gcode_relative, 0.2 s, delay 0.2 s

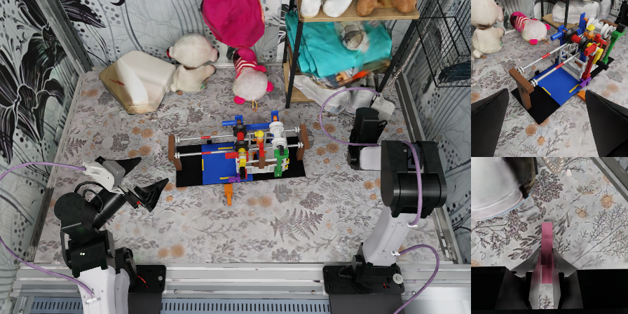R 444 -389 45, 77 -46 -45, -51 -86 0, 12. L 212 222 236, 79 -62 2, -62 -79 -1, 89. Camera -157 -10 963, 49 3 -87, 1 -100 -3

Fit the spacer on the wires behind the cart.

T1 G91 G1 X-9.6 Y24.0 Z19.8 A-1.2 B-0.5 C1.2 S0.0
T2 G91 G1 X0.0 Y0.0 Z0.0 A0.0 B0.0 C0.0 S90.2
